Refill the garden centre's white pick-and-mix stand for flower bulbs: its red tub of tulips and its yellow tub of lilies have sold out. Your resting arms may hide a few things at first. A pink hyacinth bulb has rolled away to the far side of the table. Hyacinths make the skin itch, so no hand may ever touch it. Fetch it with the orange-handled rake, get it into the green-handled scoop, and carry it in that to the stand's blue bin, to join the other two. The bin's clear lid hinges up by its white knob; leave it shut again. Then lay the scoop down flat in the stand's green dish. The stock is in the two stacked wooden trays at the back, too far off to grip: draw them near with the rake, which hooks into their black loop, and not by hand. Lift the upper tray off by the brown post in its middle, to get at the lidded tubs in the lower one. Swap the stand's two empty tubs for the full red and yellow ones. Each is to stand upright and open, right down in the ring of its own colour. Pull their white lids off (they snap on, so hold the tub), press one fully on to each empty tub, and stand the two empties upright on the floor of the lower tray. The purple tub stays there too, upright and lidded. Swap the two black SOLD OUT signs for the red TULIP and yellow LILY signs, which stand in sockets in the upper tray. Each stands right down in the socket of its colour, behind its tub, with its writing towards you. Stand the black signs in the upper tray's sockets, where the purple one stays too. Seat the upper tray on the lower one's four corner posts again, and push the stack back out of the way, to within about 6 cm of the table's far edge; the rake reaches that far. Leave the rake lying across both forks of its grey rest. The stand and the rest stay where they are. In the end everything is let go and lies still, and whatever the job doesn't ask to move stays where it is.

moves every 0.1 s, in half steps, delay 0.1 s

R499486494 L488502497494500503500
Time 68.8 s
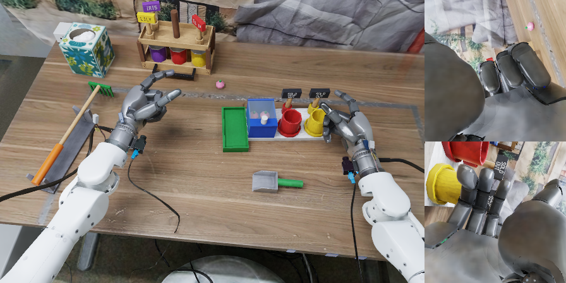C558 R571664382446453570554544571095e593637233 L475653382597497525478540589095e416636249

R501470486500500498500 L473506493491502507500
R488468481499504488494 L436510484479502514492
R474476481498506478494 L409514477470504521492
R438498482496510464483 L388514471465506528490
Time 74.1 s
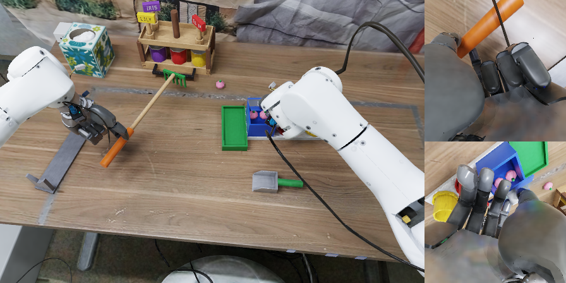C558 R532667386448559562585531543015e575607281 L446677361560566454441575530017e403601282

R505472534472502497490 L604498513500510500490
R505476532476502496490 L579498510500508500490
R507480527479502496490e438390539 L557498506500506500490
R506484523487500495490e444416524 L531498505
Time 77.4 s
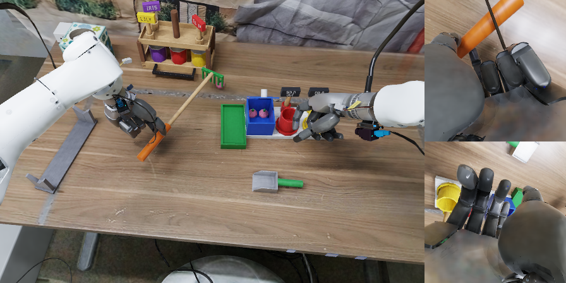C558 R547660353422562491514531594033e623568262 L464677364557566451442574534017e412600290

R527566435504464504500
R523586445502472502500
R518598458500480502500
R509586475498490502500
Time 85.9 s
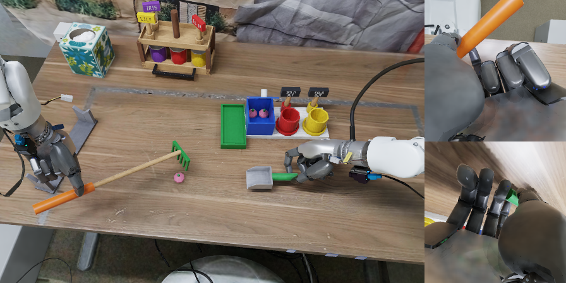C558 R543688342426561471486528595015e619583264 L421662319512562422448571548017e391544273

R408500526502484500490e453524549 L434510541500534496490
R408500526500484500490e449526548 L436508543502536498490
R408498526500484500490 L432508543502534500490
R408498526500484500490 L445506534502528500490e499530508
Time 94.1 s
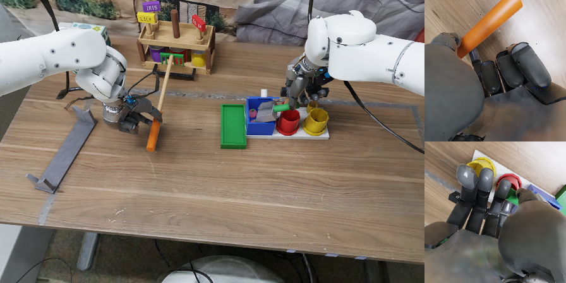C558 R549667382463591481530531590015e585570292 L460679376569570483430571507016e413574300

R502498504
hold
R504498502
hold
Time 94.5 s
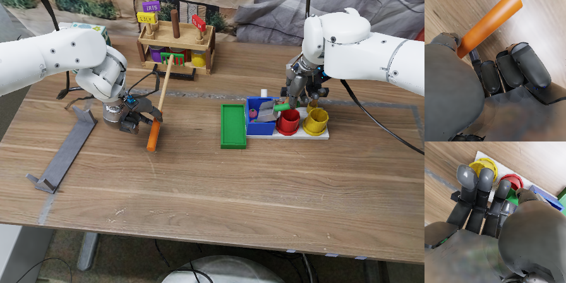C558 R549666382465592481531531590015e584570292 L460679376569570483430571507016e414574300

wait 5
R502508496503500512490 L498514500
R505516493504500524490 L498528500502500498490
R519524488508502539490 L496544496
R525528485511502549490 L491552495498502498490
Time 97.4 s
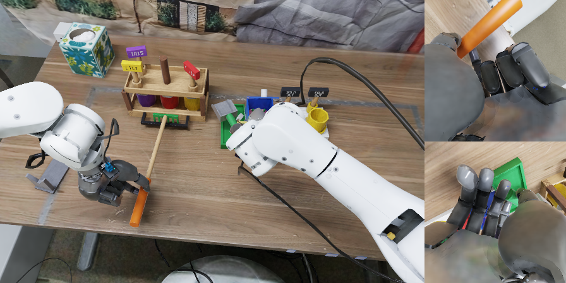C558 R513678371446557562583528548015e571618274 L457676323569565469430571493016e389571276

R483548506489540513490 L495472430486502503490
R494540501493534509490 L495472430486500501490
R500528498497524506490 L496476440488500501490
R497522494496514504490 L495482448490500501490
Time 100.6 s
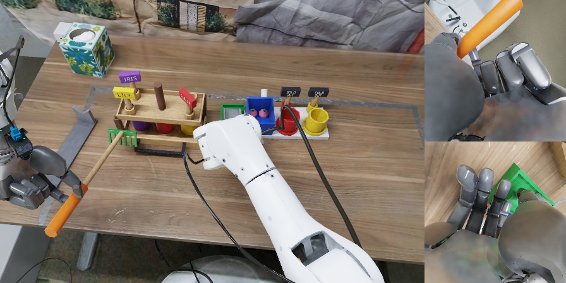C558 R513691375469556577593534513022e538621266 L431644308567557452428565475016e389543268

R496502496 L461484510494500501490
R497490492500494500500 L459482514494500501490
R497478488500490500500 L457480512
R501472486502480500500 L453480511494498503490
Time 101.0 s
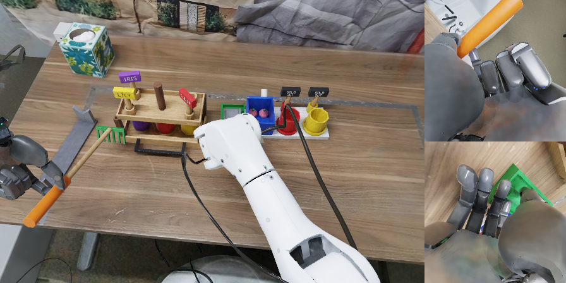C558 R512689374466556575592535515023e541623265 L423641310567555450428564473016e392537270

R500474482500472500500 L453480509492498501490e521470512
R508474481502468496500 L449480515494500501490
R523466492505466491500 L450484517494500501490
R536448500507460491500 L449488527
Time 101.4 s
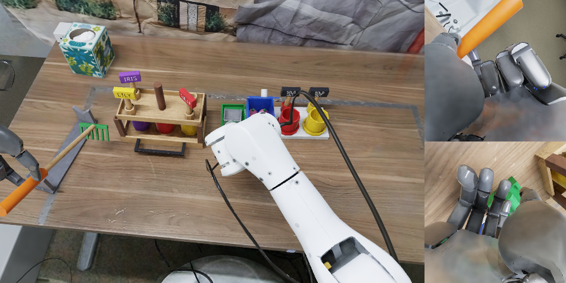C558 R509686369451556567587539531023e554625266 L413637312566554448427562471016e395532272

R534436498505454493500 L446492538498502500490
R539416506507454493500 L442510564504506500490
R537402506507456493500 L443524586510508499490
R527392509508472495500 L454544599514510499490
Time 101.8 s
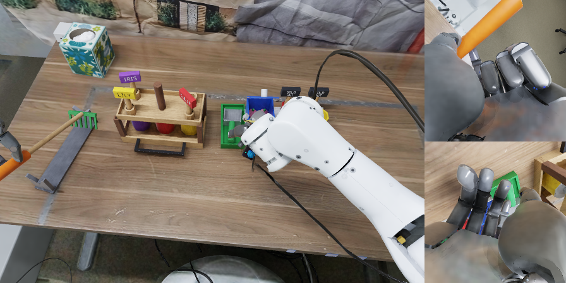C558 R512674366434556549574538556023e579616274 L403637323565554446427563474016e399533278

R522388514506486495500e557402542 L469552608518512498490
R524402536504500496500e523404548 L479560609522514496490e504578542
R539414562503512492500 L479564609524512496490e504584538
R557444587497522488507 L491582587527508489490
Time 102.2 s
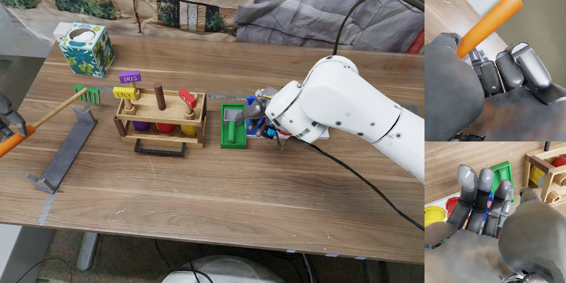C558 R516657368431558544570536562023e589599282 L396647344561560448426566490016e402543287

R560468598493528489507e449416550 L487592570531508491490
R562490598493528489508 L483606534533504491490
R558502593493526489506 L485610510533502491490
R545514570493520491500 L493598491527502489490
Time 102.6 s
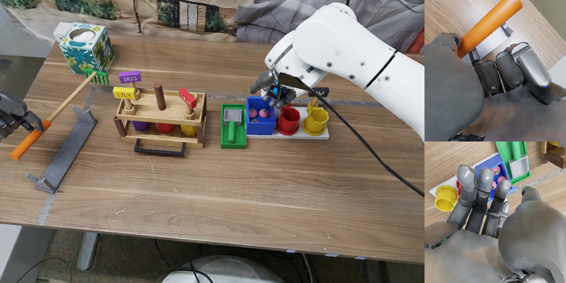C558 R529653387445566552583534544033e579584291 L392668357563568462430571511016e397557285

R534520553495516492500 L498584484523500492490
R519520530497508494500e459466510 L499564490516500494490
R510516515e479474506 L501550490508500495490
R511504511503500494500 L500540498
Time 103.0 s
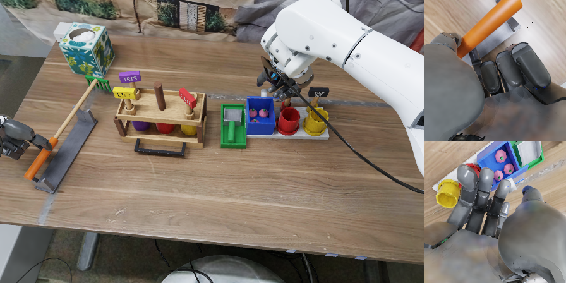C558 R532657393450568553586534538034e570578294 L392680354566569469433572519016e391564279

R509498507 L498540500504500500490
L498532500
R496500502e498482502 L498522500
R496500502e498482502 L498510502500500502528
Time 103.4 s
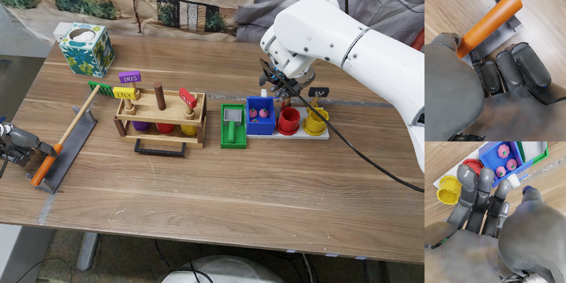C558 R533658393451569554587533537034e570577294 L392687354566569470434572520016e392568280

R509494509 L500504502500500502528
R502496504 L502500502502500500521
R496502496
R496502496
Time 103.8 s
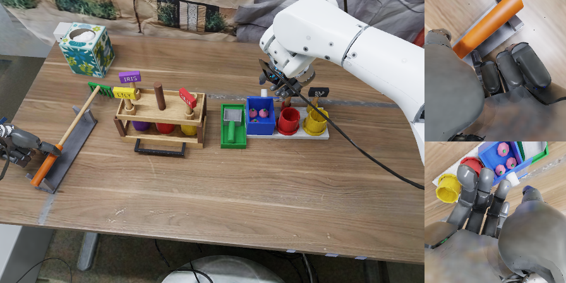C558 R534657394452569554587531538034e569575294 L392688354566569470434572520040e392569280

hold
hold
L486492505498502496500
L475482509493502493500
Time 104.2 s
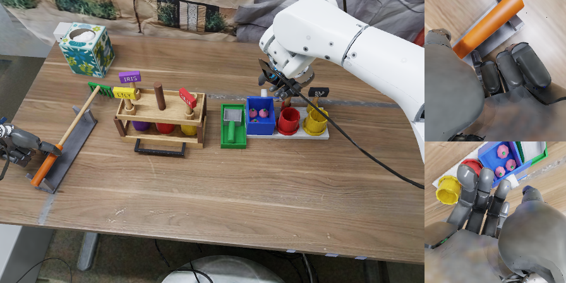C558 R533657394452569554587531538034e569575294 L392687354567568470435573520040e393570281

L461474514493502493500
L457472516493502491500
L465482512493500495500
Re498482502 L475492509
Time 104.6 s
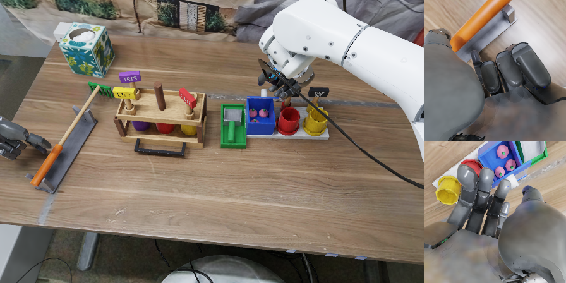C558 R533657394452569554587531538034e569575294 L385682357570562465440578517040e396573285

Re498482502 L490498503
R511496507 L496498500
hold
R496504496
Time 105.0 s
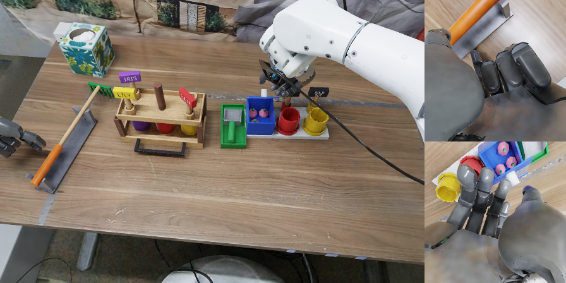C558 R534657394452569555587531538034e569573294 L384682357570562465440578517040e398575287

R496504496
hold
hold
hold
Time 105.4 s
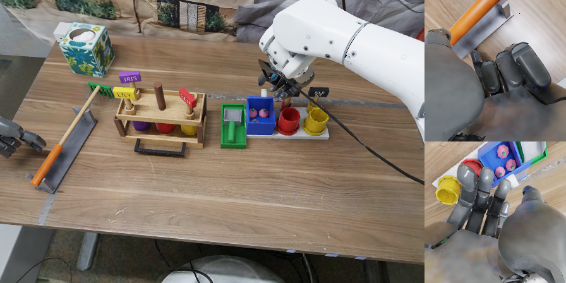C558 R533658394452569554587531538034e569573294 L384682357570562465440578517040e398575287

hold
hold
R496510496498500502500
R493522493498498504500
R491532491499496506500
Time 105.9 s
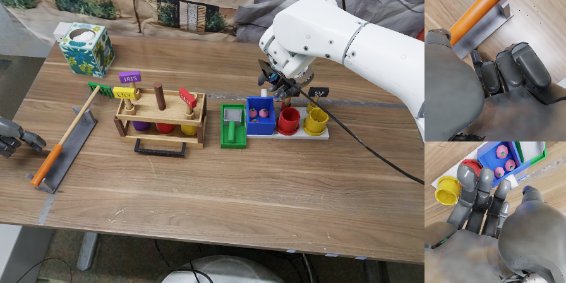C558 R532659394450568554586533538034e570574294 L384682357570562465440578517040e398575287

R493538489499496506500
R497530490
R497522492
R500510496500498500465
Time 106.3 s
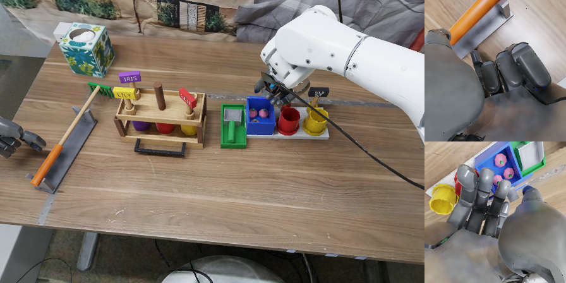C558 R531664392447567553585535540034e572576294 L384682357570562465440578517040e398575287

R502504498500498500465e506494499
R502502498500500500489
R502502500500500500488
R502502500500500500488
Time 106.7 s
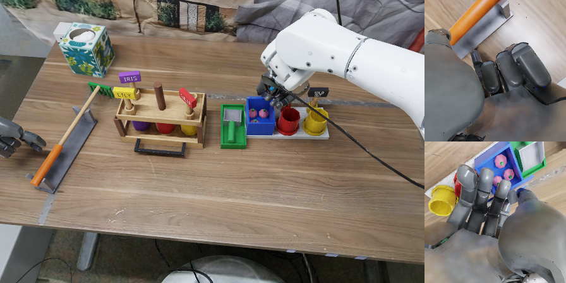C558 R531664392447567552584536540014e572576294 L384682357570562465440578517040e398575287

R501506494508500499490
R501508490516500500490
R500512484526500499490
R500516480530500501490
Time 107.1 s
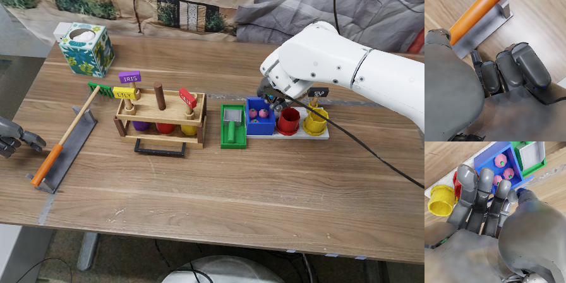C558 R531665390448561559585531543014e579580292 L384682357570562465440578517040e398575287

R500520478532500501490
R500520480532500501490
R500520482526500499490
R500518484520500500490
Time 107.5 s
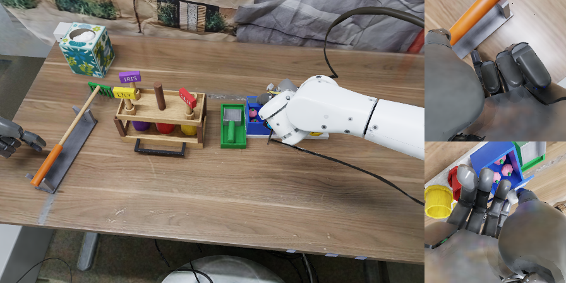C558 R531667388448549570585522548014e588590286 L384682357570562465440578517040e398575287

R500520484522500500490
R500522482524502500490
R502530476527506507490
R502532476529504507490
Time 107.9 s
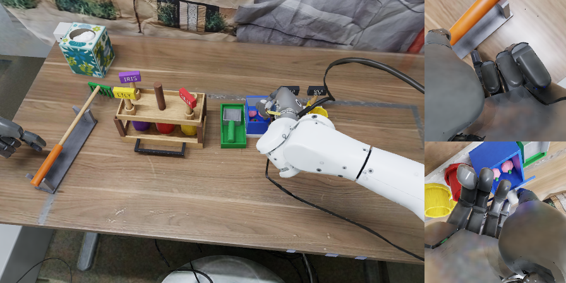C558 R531669387448536577584510553014e590608276 L384682357570562465440578517040e398575287

R502536478528502503490
R502538478528502501490
R502538480528502501490
R502540482528502501490
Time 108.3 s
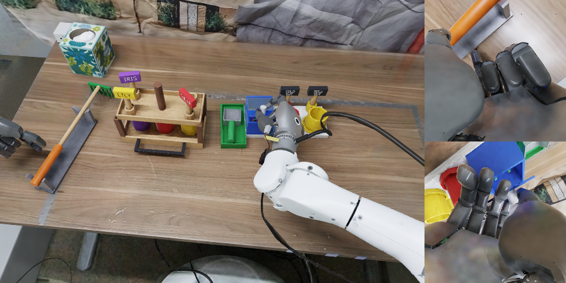C558 R531673384448515584585497553014e587624263 L384682357570562465440578517040e398575287

R501538486526500501490
R501538488524502502490
R501532490516502500490e456536464
R503526492510502501490
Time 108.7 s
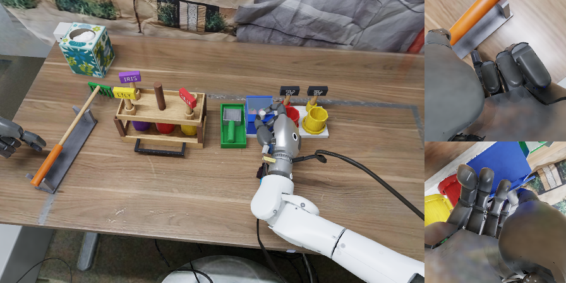C558 R531677383447500585584487552014e582631256 L384682357570562465440578517040e398575287

R503520494502502502524
R501516494498500500524
R501514494496500500519
R500506498
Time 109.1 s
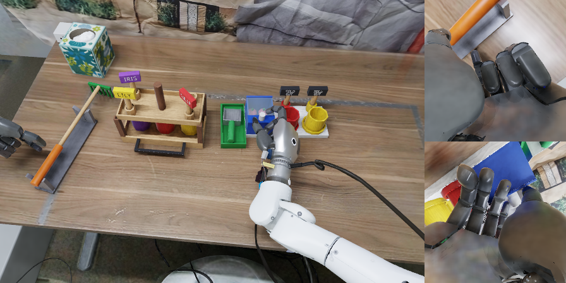C558 R531679382448497585585486551033e579634254 L384682357570562465440578517040e398575287

R500506498
R500506498
R500504498
R501492492496500500500
R505478485494500501500
R510458481492500499500e528512461
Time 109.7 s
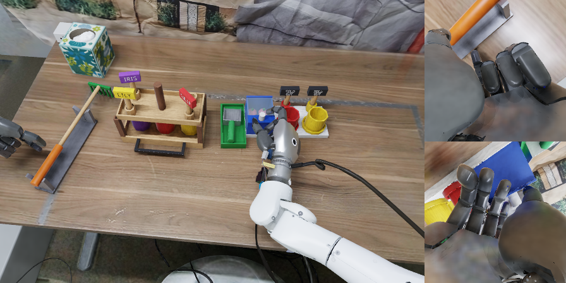C558 R531678380448500585585488552034e581634252 L384682357570562465440578517040e398575287

R512440483492500501500e528512455
R517424486494504505500
R515414492
R496390500500498498500
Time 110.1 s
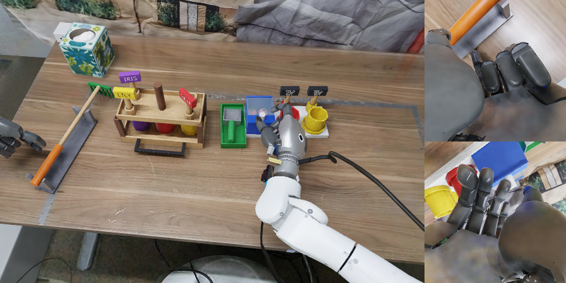C558 R533667377448505585585491552034e586635248 L384682357570562465440578517040e398575287

R484376506499494494500e500498502
R457380512498488484500e486494522
R441404510492486481500
R403436512487474469500
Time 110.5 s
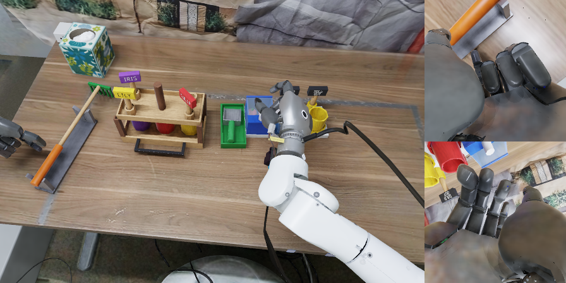C558 R528652377444514582581487558034e586632251 L384682357570562465440578517040e398575287

R377444519486468459500
R365456520485464453500
R364458522485462451500
R368462524485464451505
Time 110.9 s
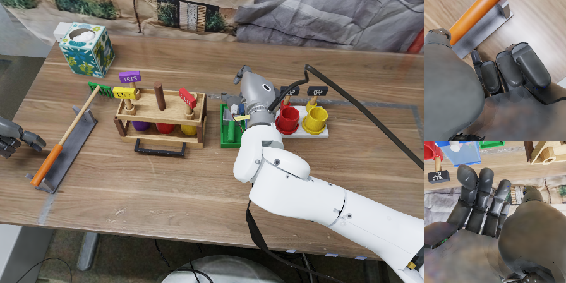C558 R501647379434546560557478579034e578615274 L384682357570562465440578517040e398575287

R372460527487464451505
R380460526489466455500
R392460529491470457500
R402468528492472461500
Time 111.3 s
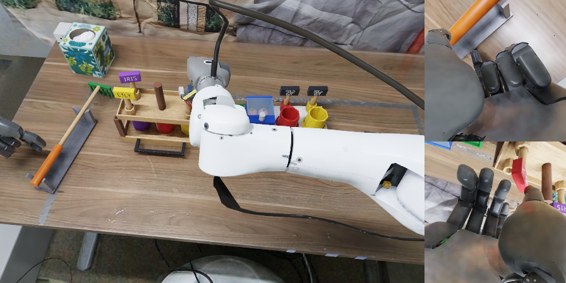C558 R479646380439569539533477592038e564592290 L384682357570562465440578517040e398575287

R408474526492474465500
R434486523497482472500
R454494521500486480500
R477506514501492488500
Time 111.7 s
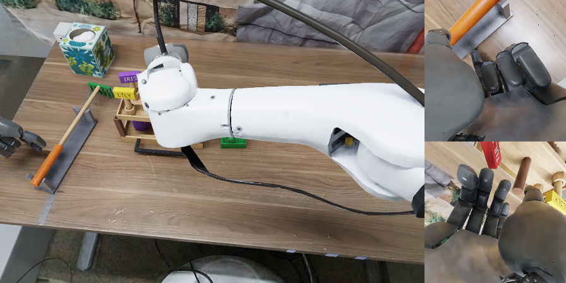C558 R462645383451584523512480597038e544575292 L384682357570562465440578517040e398575287

R489506511501496494500
R494502505
R496496502
R496494502
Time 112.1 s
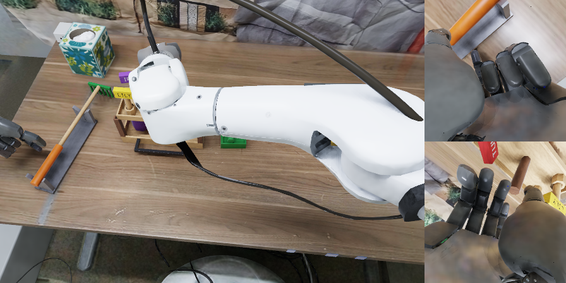C558 R461647384453585523510480597038e540574290 L384682357570562465440578517040e398575287

R496494502
R496496502
R496494502
R498496502
R498496500
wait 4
R502514504
R505530508500498500500
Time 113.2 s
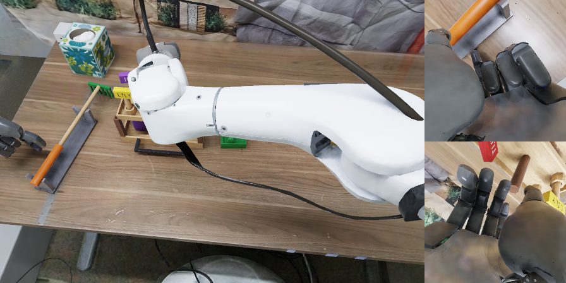C558 R461646384452585523509479597038e540575290 L384682357570562465440578517040e398575287

R507546509
R507552507500496500500
R507540505
R506530501
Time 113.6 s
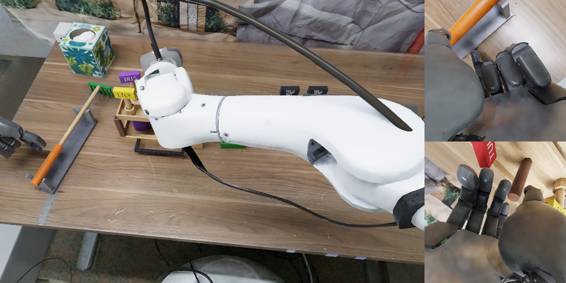C558 R461654386452585522507478597038e540578290 L384682357570562465440578517040e398575287

R506516503498500500461
R502508502500498500461
R502504500500500500484
R504504500500500500484
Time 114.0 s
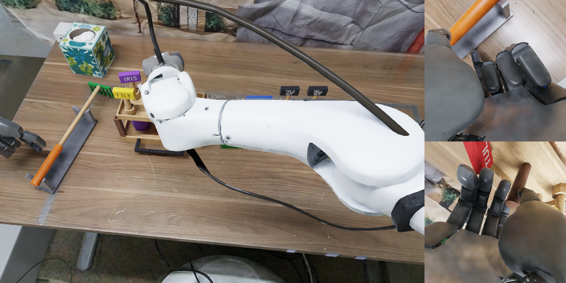C558 R462655386451585522506478597019e540580290 L384682357570562465440578517040e398575287

R502504500500500498484
R502494500
R504482500
R502472500
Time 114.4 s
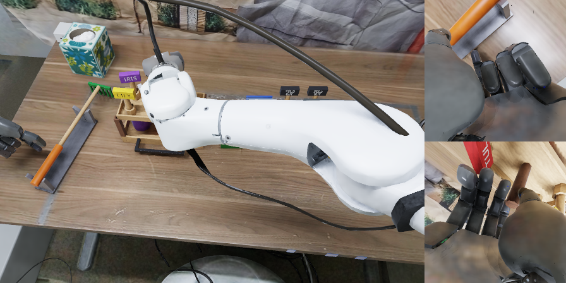C558 R462655386452585521506479598019e541579290 L384682357570562465440578517040e398575287

R500464504e511490505
R499468506e508496503
R498480502
R498492498
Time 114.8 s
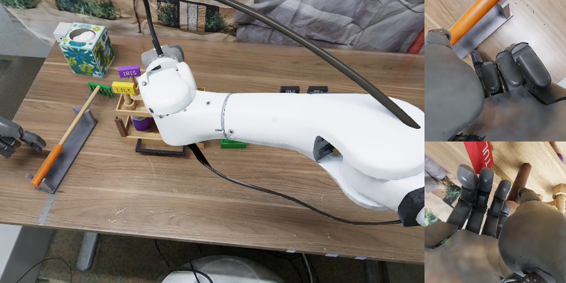C558 R462650386452585522506478597019e542578291 L384682357570562465440578517040e398575287

R498492500
R498492502
R498492502
R498494502
R498494502
R498494502
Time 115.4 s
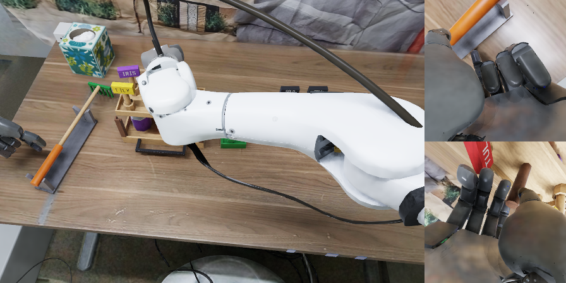C558 R462650386452585522506479598019e542578291 L384682357570562465440578517040e398575287

R500496502
hold
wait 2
R502484500
R506468497
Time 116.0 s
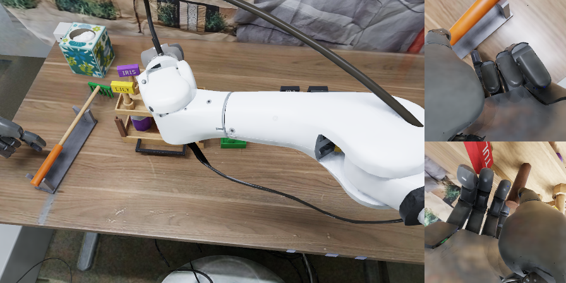C558 R462649386452585522506478597019e543577291 L384682357570562465440578517040e398575287

R531458493
R555458486500496502490
R590476481
R608492477500494500490
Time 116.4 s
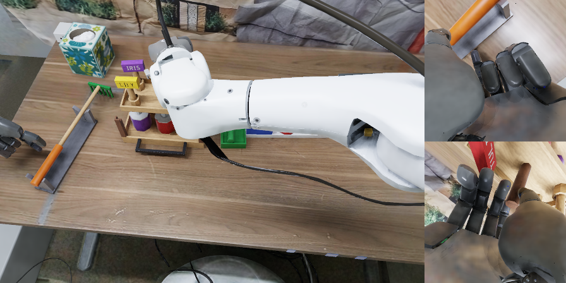C558 R472642384451585521504478597019e557572294 L384682357570562465440578517040e398575287

R620510470498494500490
R621518467498494500490
R621522465498494500490
R621522465500492498490
